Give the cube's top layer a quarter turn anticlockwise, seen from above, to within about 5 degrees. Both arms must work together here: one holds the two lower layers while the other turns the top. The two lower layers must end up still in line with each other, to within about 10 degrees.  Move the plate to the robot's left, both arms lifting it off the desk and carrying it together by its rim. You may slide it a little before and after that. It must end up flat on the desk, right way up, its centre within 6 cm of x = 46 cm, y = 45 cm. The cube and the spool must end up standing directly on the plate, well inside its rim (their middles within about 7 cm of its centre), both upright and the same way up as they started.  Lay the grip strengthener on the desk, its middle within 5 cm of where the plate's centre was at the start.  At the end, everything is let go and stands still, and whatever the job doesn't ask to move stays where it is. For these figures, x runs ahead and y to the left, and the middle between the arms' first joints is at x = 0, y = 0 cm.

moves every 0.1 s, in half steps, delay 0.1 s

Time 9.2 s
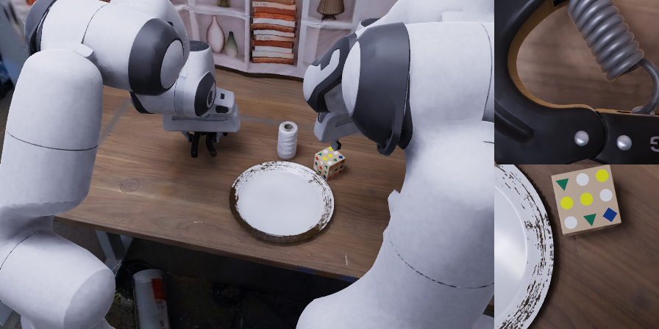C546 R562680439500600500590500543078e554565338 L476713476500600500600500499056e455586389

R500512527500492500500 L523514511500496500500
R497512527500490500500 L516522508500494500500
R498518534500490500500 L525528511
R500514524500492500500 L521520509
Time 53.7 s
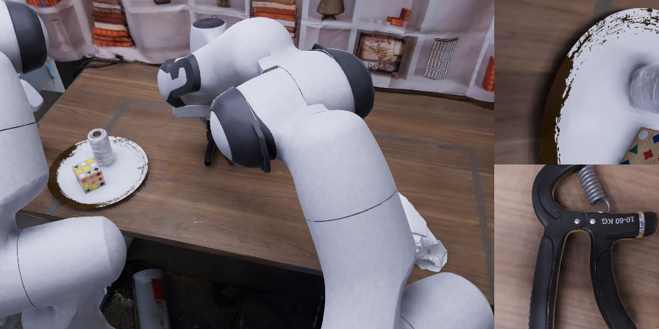C546 R482699470500600500600500505044e518598368 L366694464549586489584450482049e404586389

R498556534500500500533 L500500500500500500529
R498554534500502503522 L500500500500500500517
R497552530500502503507 L500500500500500500505
R497532517
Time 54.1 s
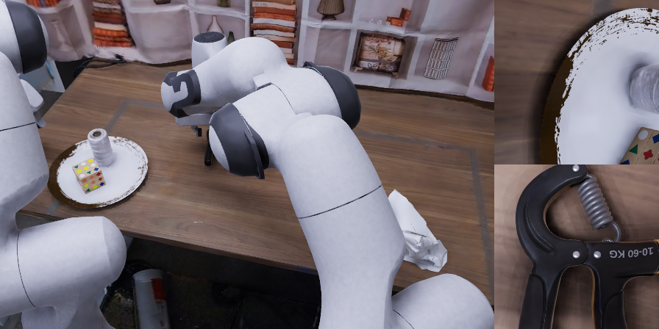C546 R482711477500600500600500504077e517608373 L366694464549586489584450482078e404586389

R495528511
R496526505
R499536506
R499530506
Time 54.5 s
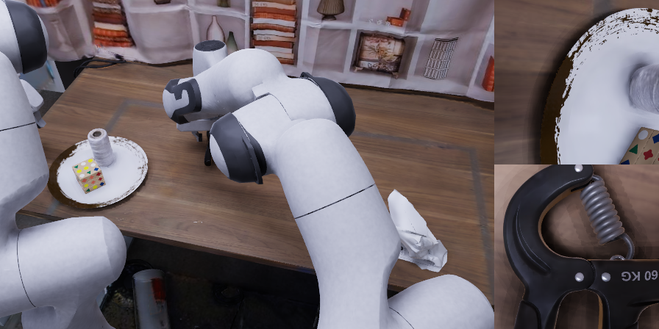C546 R482717478501600500600499504077e516614375 L366694464549586489584450482078e404586389

R498518504
R498512504
R498516501
R500516503
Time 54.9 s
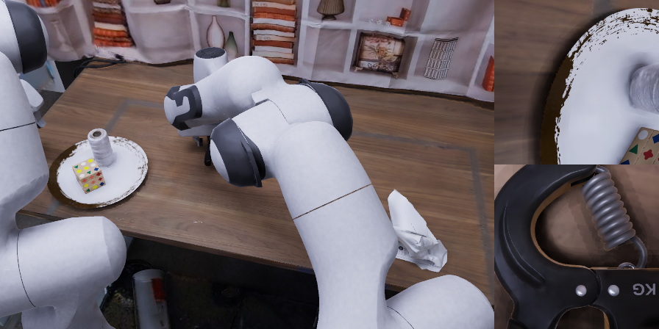C546 R482721478500600500600500504077e516617376 L366694464549586489584450482078e404586389

R498516501
R498514501
R498512501
R500506503
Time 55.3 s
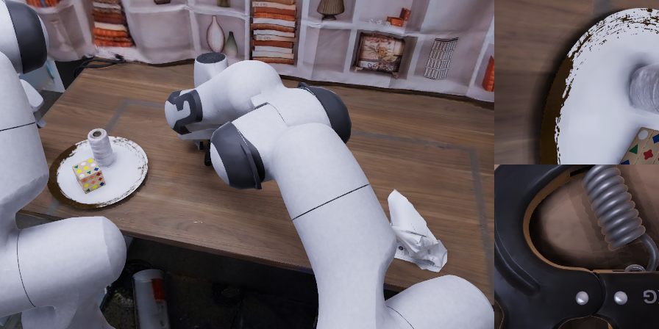C546 R482724478500600500600500504077e516619377 L366694464549586489584450482078e404586389

hold
hold
hold
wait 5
R500500500500500500495
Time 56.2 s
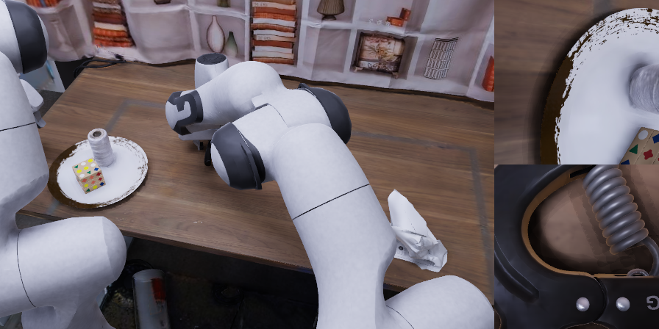C546 R482724478500600500600500504077e516619377 L366694464549586489584450482078e404586389

R500500500500500500495
R500500500500500500495
R500500500500500500495
R500500500500500500495
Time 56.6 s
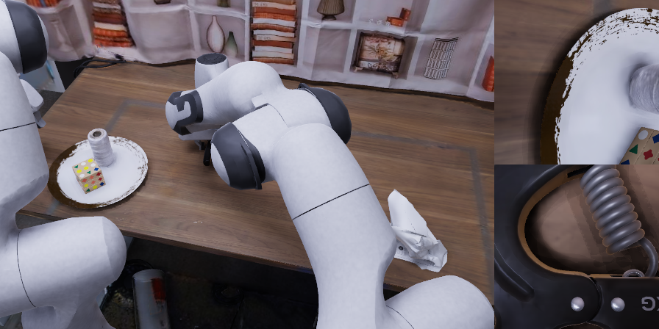C546 R482724478500600500600500504066e516619377 L366694464549586489584450482078e404586389

R500500500500500500495
R500500500500500500495
R500500500500500500495
R500500500500500500495
